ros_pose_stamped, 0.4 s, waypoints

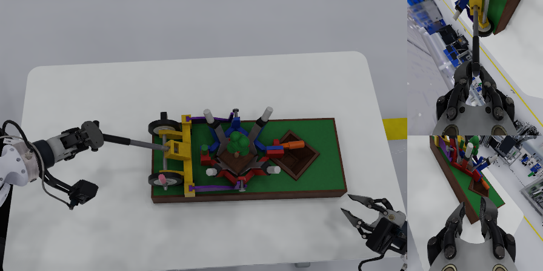R 335 -266 125, 66 73 -19, 72 -53 46, 29. L 495 280 224, 51 -71 -49, 0 57 -82, 15. Camera 139 72 1019, 39 -2 -92, -6 -100 0
right_pose: {position: {x: 0.3351, y: -0.2658, z: 0.1253}, orientation: {x: -0.608, y: -0.473, z: -0.627, w: 0.112}}
right_gripper: {position: 0.0289}
left_pose: {position: {x: 0.4953, y: 0.2795, z: 0.2244}, orientation: {x: -0.124, y: 0.854, z: -0.448, w: 0.232}}
left_gripper: {position: 0.0150}

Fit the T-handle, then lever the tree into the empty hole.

right_pose: {position: {x: 0.3351, y: -0.2659, z: 0.1253}, orientation: {x: -0.608, y: -0.474, z: -0.627, w: 0.112}}
right_gripper: {position: 0.0302}
left_pose: {position: {x: 0.4964, y: 0.2772, z: 0.2306}, orientation: {x: -0.120, y: 0.860, z: -0.437, w: 0.234}}
left_gripper: {position: 0.0000}
